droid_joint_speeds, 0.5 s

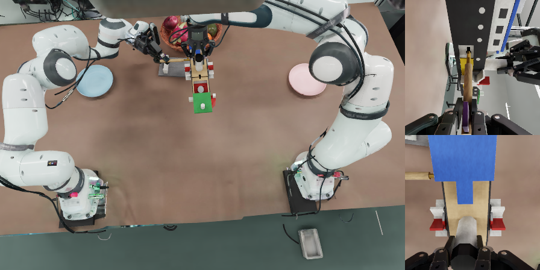R joints 19 30 32 -79 -2 94 49, 421 -45 294, -32 0 -95, 1 -100 -1, 31. L joints -1 65 -26 -65 -53 78 34, 503 102 210, -70 -71 1, 5 -3 100, 13. Camera -203 -15 1121, 34 -2 -94, -8 -100 -1

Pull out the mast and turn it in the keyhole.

[0.00, 0.00, 0.00, 0.00, 0.00, -0.02, 0.00, 1.00, -0.04, 0.03, -0.01, 0.05, -0.01, 0.02, -0.03, 1.00]
